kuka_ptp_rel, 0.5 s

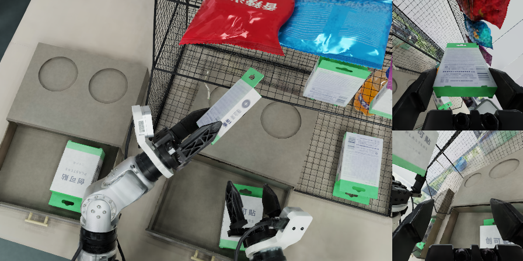R joints -65 -53 106 -36 74 -62 -52, 282 -18 139, 88 46 -12, 28 -71 -65, 81. L joints -32 17 17 -18 -90 46 7, 350 68 241, 74 -63 25, -54 -33 77, 71. Camera 73 16 934, 34 9 -94, 26 -97 0

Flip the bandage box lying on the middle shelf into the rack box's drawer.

R: PTP_REL {A1 7.58, A2 10.53, A3 -6.28, A4 10.05, A5 -4.98, A6 -12.67, A7 7.96}
R: GRIP(82.0)
L: PTP_REL {A1 7.34, A2 -6.43, A3 -0.47, A4 2.71, A5 -5.47, A6 1.06, A7 -10.66}
L: GRIP(65.7)
